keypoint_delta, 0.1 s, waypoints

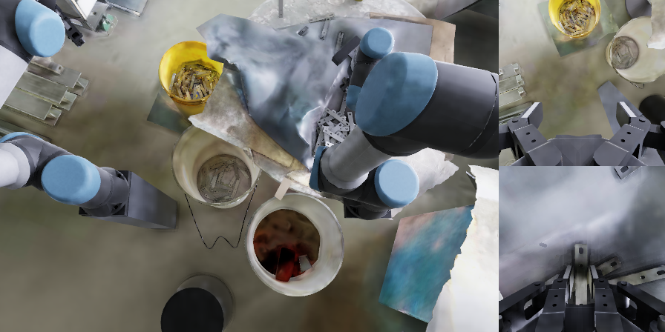R 346 996 516, 10 99 13, 74 -16 66, 19. L -424 703 499, 0 100 5, 75 3 -66, 85. Camera 1033, 1 97 23, 100 -1 0

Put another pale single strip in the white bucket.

R500501500500500501500500501 L500500500
